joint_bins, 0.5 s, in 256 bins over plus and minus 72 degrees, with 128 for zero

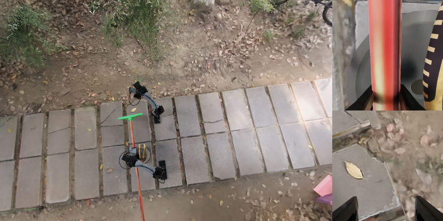R joints -56 71 83 -77 -17 -33, 184 -498 275, 47 -17 -87, -34 -94 0, 57. L joints -30 92 91 -79 11 57, 259 126 185, 4 -24 -97, -100 -5 -3, 24. Camera -56 144 1891, -3 -26 -97, -99 13 0

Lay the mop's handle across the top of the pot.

128 128 128 128 128 128 149 128 127 123 132 128 128 0
